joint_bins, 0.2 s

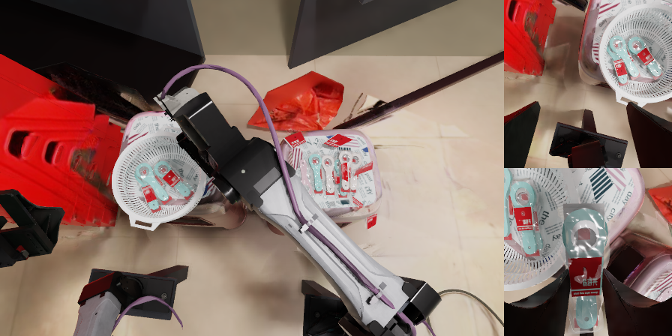R joints 49 113 111 -48 0 0, 328 96 269, 43 49 -76, 75 -66 0, 30. L joints 30 50 87 -80 12 10, 155 337 393, 73 19 -66, 25 -97 0, 87. Camera 156 -13 806, 27 3 -96, 11 -99 0

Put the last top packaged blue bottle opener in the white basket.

145 143 142 131 129 127 0 128 128 128 128 128 128 255
